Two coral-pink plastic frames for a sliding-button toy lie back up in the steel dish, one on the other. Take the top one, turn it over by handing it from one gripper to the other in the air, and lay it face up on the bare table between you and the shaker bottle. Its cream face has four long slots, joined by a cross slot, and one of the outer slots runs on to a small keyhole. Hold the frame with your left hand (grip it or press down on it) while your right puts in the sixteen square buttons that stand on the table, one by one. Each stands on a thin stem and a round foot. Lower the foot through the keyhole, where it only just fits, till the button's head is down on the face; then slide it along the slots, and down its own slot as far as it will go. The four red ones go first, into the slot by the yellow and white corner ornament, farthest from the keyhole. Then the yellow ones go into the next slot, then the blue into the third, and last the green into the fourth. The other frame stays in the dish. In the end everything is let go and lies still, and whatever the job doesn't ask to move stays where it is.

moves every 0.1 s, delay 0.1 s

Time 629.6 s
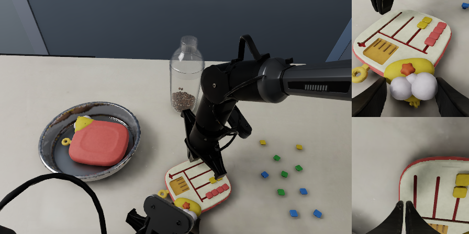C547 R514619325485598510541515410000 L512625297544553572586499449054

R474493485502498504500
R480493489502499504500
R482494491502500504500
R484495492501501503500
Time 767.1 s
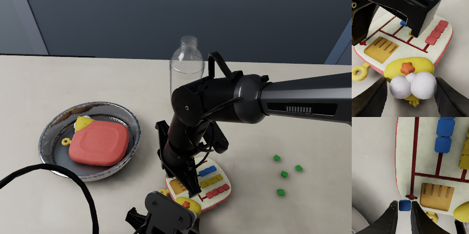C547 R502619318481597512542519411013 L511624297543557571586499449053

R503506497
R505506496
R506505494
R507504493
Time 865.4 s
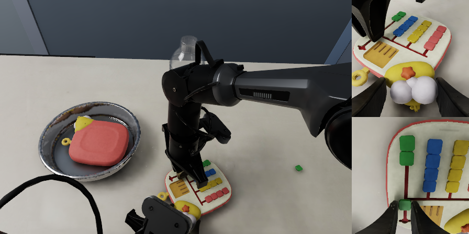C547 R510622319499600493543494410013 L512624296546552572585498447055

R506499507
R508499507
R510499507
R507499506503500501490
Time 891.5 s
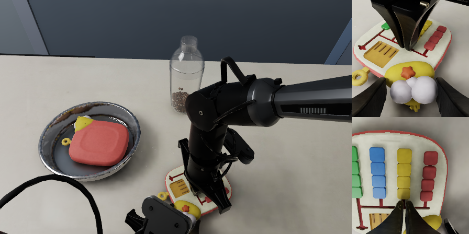C547 R518622308499600496543497410000 L512624296546552572585498447055

R504496486
R506496485
R504498491
R503499496
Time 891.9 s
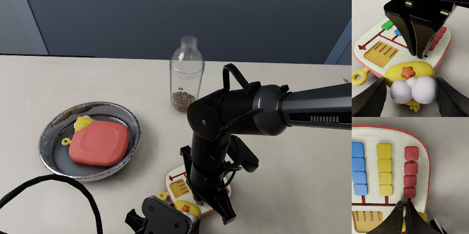C547 R520622303500600495543496410000 L512624296546552572585498447055

R503499501
R505499503
R507499504
R508499504
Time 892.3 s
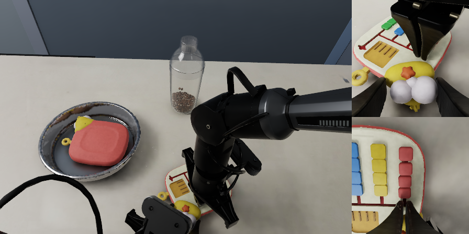C547 R520622302499600496543497410000 L512624296546552572585498447055

R508499505
R507499506
R504499504
R502499502
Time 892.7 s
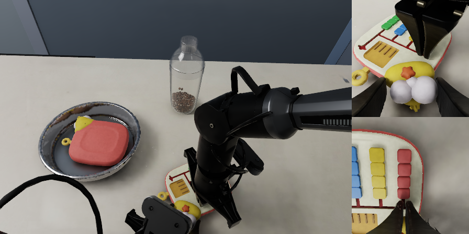C547 R521622302499600496543497410000 L512624296546552572585498447055

R499498501
R496497499
R496490500
R497483501
R498484502
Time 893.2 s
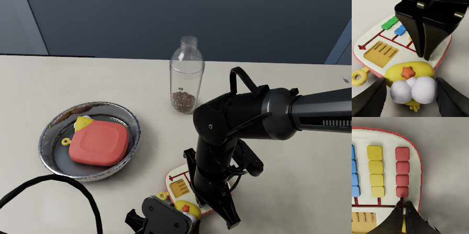C547 R521621301499600495542496410000 L512624296546552572585498447055

R498486504
R498491504
R498493504
R498493505
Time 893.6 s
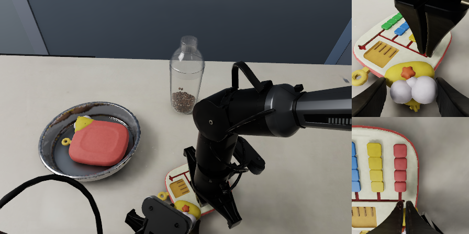C547 R521619301499600495542496410000 L512624296546552572585498447055

R498493505
R498494504
R499496503
hold
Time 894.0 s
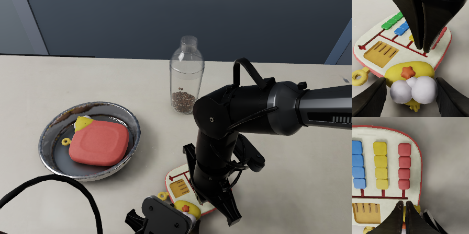C547 R520618302499600497543498410000 L512624296546552572585498447055

hold
hold
hold
R505495501 L500500501500500500509
R510490501
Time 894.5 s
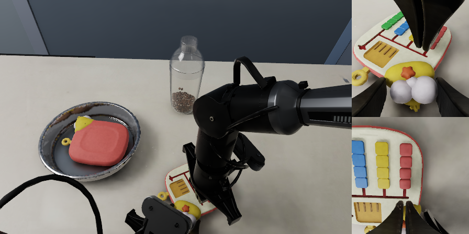C547 R520617302499600497543498410000 L512624296546552572585498447055

R519485503499500499514 L500500500500500500514
R528485504499500499509
R538488505499500499520 L501497501502500500513
R544492505499500499513 L503491504505500499506
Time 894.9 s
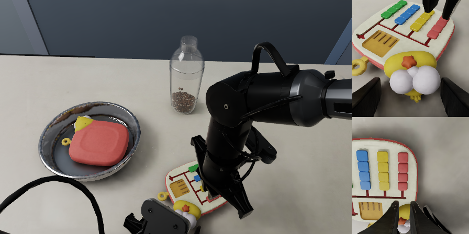C547 R525612303498600497542498409013 L511627295545556570585497447068

R547495505499499499524 L501482500505500499500
R547496505499499499517 L498474496504501499500
R533498503499499499509 L499478495
R526499501499499499514 L498475495
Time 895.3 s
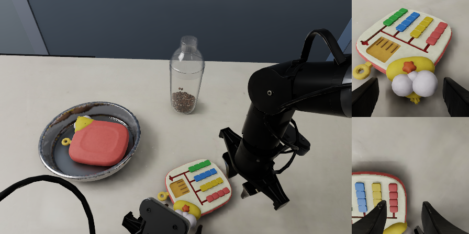C547 R540609306498600498542499409039 L510622294545553571585498447072

R522500500499499499514 L497474495
R522500500499499499507 L497472494
R519500500 L497476495
R514501499 L498484496
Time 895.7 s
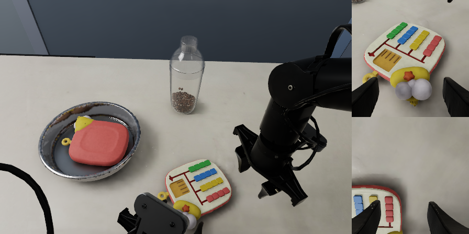C547 R545608307499600498542499409052 L510615293546553572585498447072

R512502499498499500508 L498487496
R511502499498499500508 L499488496
R510502498498500500505 L500488497
R509501498 L500489497
